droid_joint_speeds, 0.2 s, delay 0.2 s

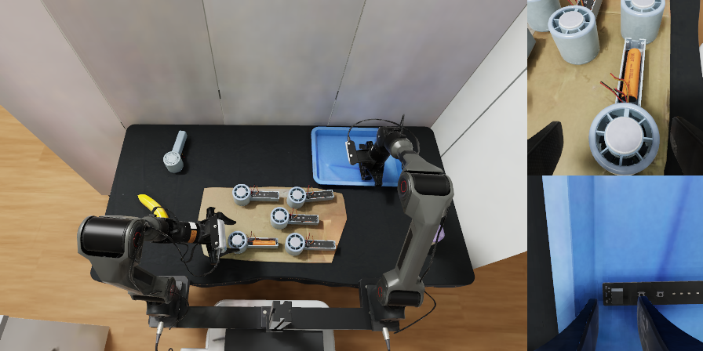R joints -2 124 -86 -1 56 -95, 411 -320 34, -1 0 -100, 100 5 -1, 25. L joints -5 92 -12 89 -49 -18, 165 125 84, 13 -77 -63, -99 -16 -1, 78. Camera -110 30 1013, 46 1 -89, 2 -100 0

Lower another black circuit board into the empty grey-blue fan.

[0.00, 0.02, 0.01, 0.00, -0.02, 0.00, 0.76, 0.00, 0.00, 0.00, 0.00, 0.00, 0.00, 0.23]
